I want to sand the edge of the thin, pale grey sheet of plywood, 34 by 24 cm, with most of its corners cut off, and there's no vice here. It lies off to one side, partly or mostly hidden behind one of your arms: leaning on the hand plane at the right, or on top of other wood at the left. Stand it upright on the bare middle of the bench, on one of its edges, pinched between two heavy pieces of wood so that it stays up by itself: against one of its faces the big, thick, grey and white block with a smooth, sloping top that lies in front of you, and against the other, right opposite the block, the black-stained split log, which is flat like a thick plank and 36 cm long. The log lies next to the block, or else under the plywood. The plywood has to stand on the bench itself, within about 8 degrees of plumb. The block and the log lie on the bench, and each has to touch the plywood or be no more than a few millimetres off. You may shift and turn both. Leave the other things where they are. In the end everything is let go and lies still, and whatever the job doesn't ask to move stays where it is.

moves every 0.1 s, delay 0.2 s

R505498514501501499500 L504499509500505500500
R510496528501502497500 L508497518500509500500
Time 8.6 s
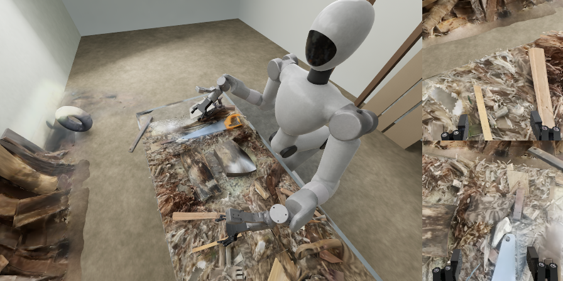C551 R477683446432557454443498582071e595678481 L508686284419559494493501600071e626672324

R513495536502502496500 L510498521499511499500
R509497524502501498500 L506499514499508499500
R508497524502502498500 L507499514500508499500
R512496529502502497500 L508498520500510499500
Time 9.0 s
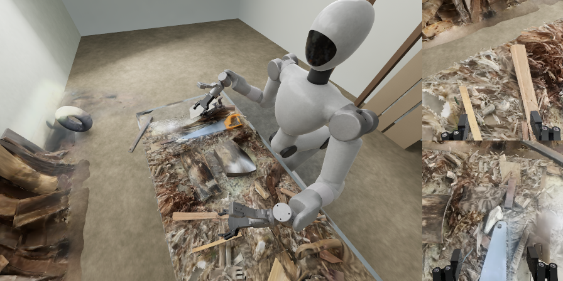C551 R480681456433560456444499583071e597677486 L510685290419559503504501600071e630671322

R513495536503502497500 L510498522499511499500
R509497524 L507499515500507500500
R509497524501502498500 L507499514500507499500
R512496529501502497500 L509498519500510499500
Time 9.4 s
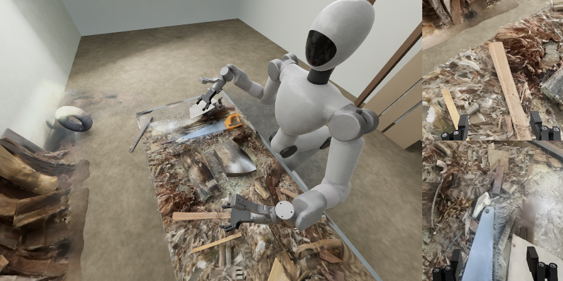C551 R484680467434563459446499584071e599674492 L513684298421560513517502598071e634670319

R513496536502502496500e511484528 L510497522499512499500
R508498524502501497500e509485524 L507500514500507499500
R509499526503502497500 L506499514500507500500
R512497530502502497500 L508498520500510500500
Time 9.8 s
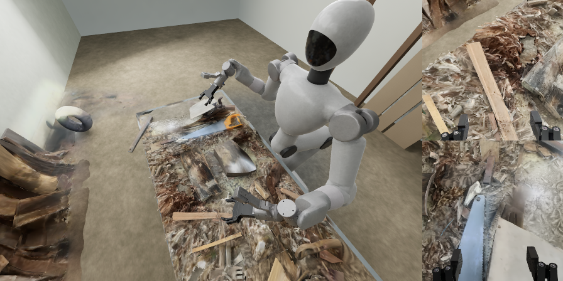C551 R489678477436566460448500585071e602670499 L516683305424560523530501595071e636668316

R513496536502503496500 L510497522500512499500
R509498524502502497500e511482521 L507499514500508499500
R509498524502501497500e512479522 L506498513499507500500
R513499532503501496500 L508496520499510500500
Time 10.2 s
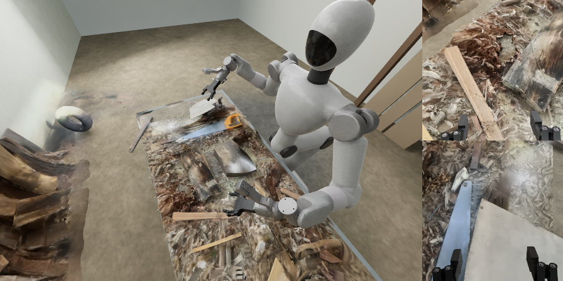C551 R493676488437569463450501587071e606665506 L519682312428561533542501591071e638666313

R513497537503502496500 L510497523500512499500e507486484
R509498524502502498500 L507499514500507499500e507486485
R509498524501502498500e513478516 L507499511499507499500
R512497529501502497500e515472520 L508497519500510499500
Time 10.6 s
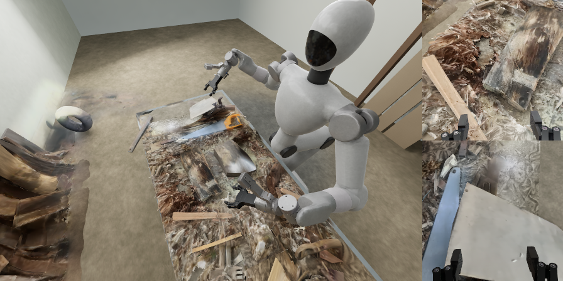C551 R497674499440572467452500588071e610658513 L522681319433561542554501584071e640663310

R515498539504502495500 L509496521499511500500
R510499524502501496500 L506497514499507500500e503487488
R509498524502502497500 L506497515500508500500e503484486
R512496529502502497500e511474513 L508498517499510499500
